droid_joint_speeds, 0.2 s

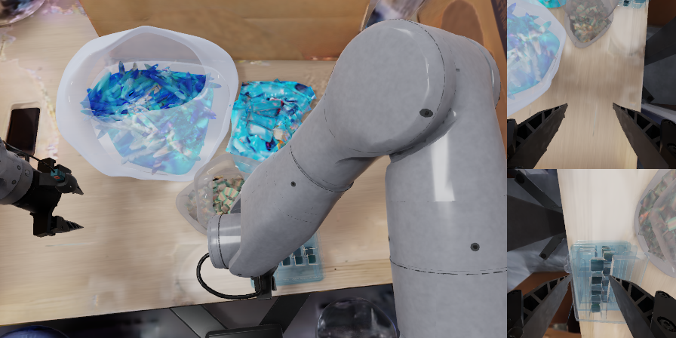R joints 23 -90 -56 -122 114 38 -16, 217 -75 82, 0 -18 -98, 100 -3 1, 54. L joints -49 -45 88 -105 -59 3 -38, 349 293 163, 2 -23 -97, -100 -9 1, 70. Camera 94 -31 848, 41 -4 -91, -10 -99 0

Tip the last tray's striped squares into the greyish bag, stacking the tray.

[-0.04, -0.01, -0.01, 0.03, -0.01, -0.01, 0.00, 0.41, 0.00, 0.00, 0.00, 0.00, 0.00, 0.00, 0.00, 0.15]
